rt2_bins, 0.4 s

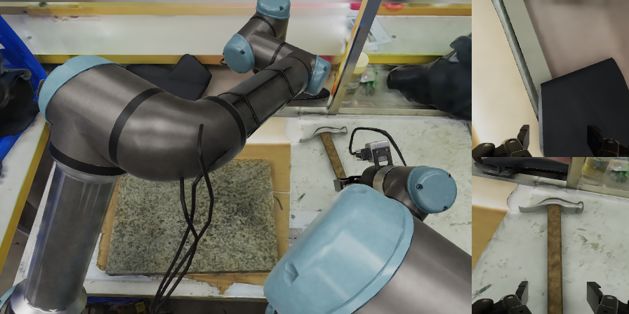R 419 -290 76, 51 8 -86, 19 -98 2, 71. L 699 -79 60, 0 0 -100, 93 -38 0, 70. Camera 10 8 859, 52 -1 -85, -1 -100 0

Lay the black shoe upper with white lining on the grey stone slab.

0 128 128 128 128 128 128 52 128 128 120 128 128 128 62
